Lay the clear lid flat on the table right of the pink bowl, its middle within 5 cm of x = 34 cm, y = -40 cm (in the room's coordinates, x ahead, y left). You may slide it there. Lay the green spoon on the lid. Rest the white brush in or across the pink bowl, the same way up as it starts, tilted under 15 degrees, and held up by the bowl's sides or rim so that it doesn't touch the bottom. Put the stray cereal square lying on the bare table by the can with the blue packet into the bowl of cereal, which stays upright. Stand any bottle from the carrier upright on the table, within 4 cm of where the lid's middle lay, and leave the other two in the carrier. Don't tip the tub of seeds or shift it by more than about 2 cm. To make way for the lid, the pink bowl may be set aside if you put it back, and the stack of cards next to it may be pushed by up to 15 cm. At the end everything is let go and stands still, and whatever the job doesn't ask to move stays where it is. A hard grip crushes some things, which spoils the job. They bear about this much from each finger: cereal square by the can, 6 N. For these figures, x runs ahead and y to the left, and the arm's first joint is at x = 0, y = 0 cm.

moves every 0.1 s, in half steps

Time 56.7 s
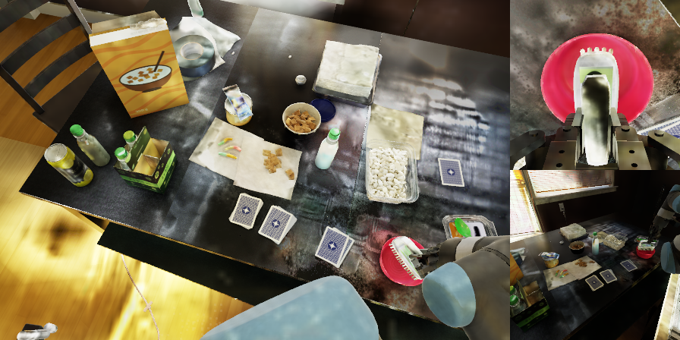C563 R594687290488597523412500453017

R498520499
R498520499
R498518499
R500512500
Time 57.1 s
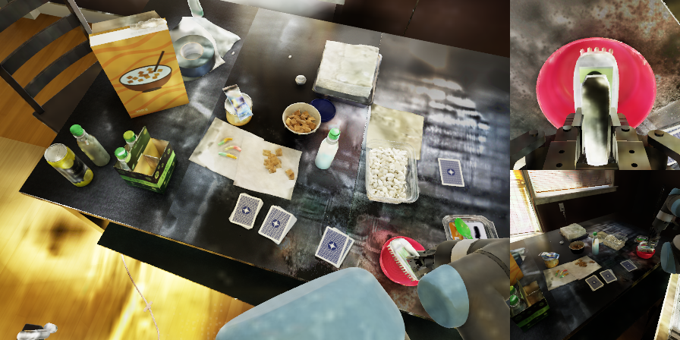C563 R594690290488597523412500453017

R500506500
hold
hold
R499500502500500500525
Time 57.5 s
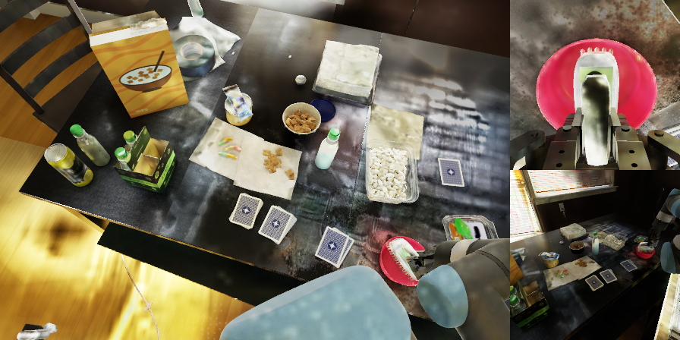C563 R594690290488597523412500453017

R499500502500500500526
R500500500500500500526
R500500500500500500517
R500500500500500500505
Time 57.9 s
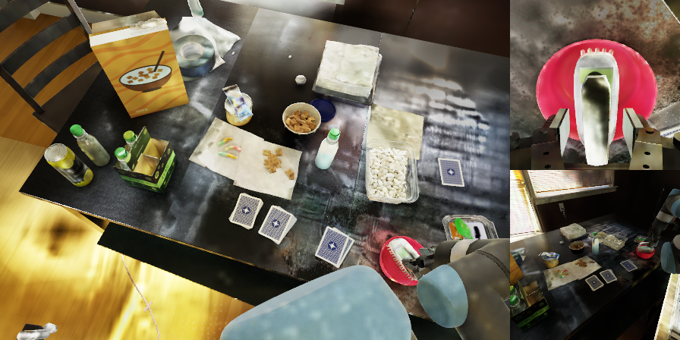C563 R594690290488597523412500453042

hold
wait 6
R501478498
R501456496
R505426494
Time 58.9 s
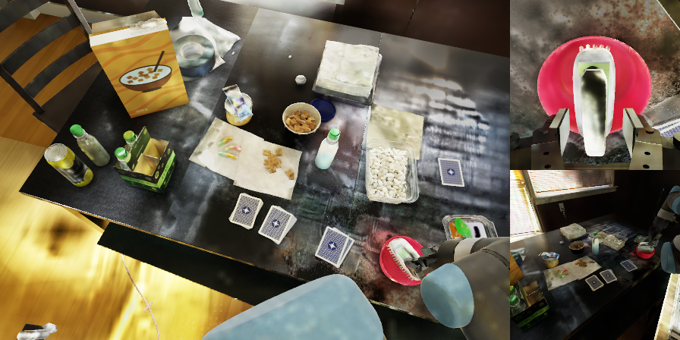C563 R594686290487596523412500453042

R509414491
R510416493
R507426493
R506444495
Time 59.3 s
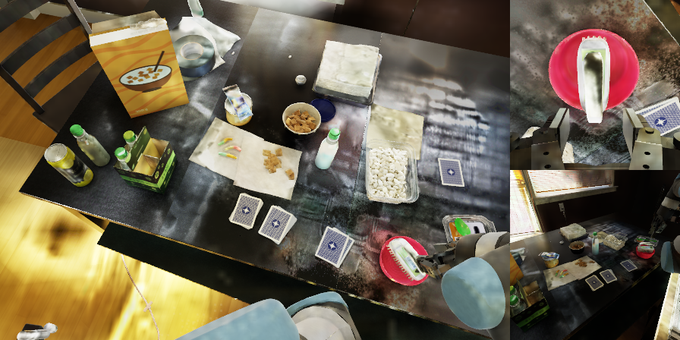C563 R594672288487596523412499452042

R506456495
R506476499
R504488501
R504494501
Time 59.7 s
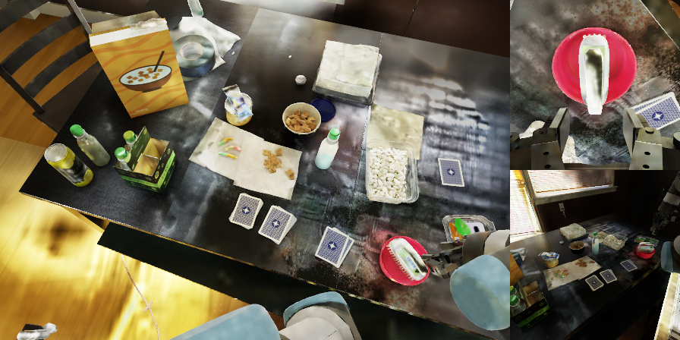C563 R595668288487596523412500453042

R503496500
R503496500
R503496500
R503496500
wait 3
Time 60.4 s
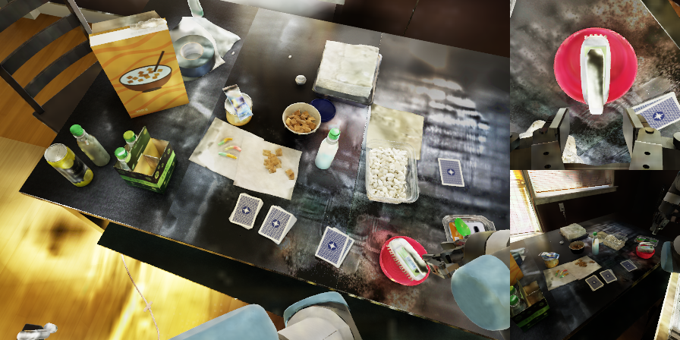C563 R595668288488596523412500453042

hold
hold
hold
hold
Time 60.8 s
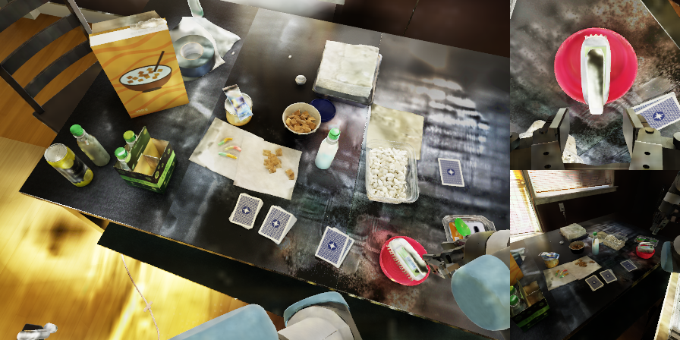C563 R595668288488596523412500453042

hold
hold
hold
hold
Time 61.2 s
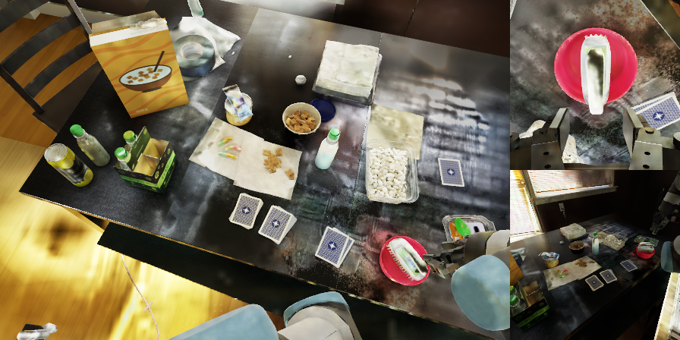C563 R595668288488596523412500453042

done
